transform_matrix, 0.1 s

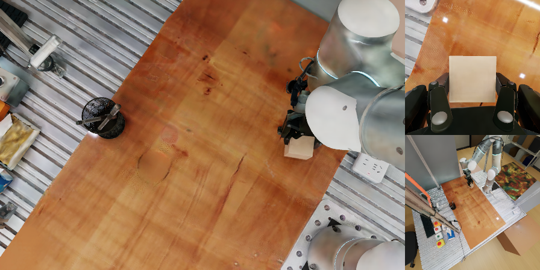R 237 -181 70, -15 31 -94, 91 41 -1, 59. Camera 350 87 1069, 10 -15 -98, -84 -55 0
matrix: -0.385 0.911 -0.146 0.237 0.858 0.412 0.308 -0.181 0.341 -0.007 -0.940 0.070; gripper: 0.059

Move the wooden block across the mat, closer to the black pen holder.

matrix: -0.245 0.967 -0.076 0.299 0.910 0.256 0.327 -0.198 0.335 0.010 -0.942 0.073; gripper: 0.019
